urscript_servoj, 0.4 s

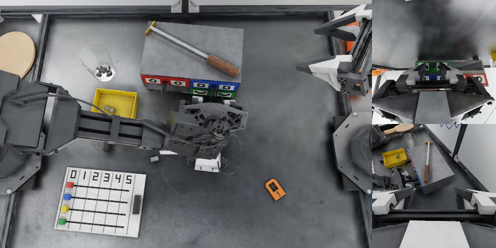R joints -29 -49 48 -3 40 2, 141 -221 264, 40 68 -62, 87 -50 1, 76. L joints -2 41 -14 49 68 73, 131 -62 40, 70 -7 -71, 11 99 0, 42. Camera -127 -1 688, 29 1 -96, 0 -100 -1
servoj([-0.5125, -0.8569, 0.8299, -0.0455, 0.6919, 0.0343]) # right
rq_move(16) # right
servoj([-0.0384, 0.7202, -0.2521, 0.8587, 1.1924, 1.2755]) # left
rq_move(124) # left

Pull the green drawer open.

servoj([-0.5125, -0.8569, 0.8282, -0.0459, 0.6919, 0.0348]) # right
servoj([-0.0384, 0.7202, -0.2523, 0.8611, 1.1927, 1.2757]) # left
rq_move(157) # left
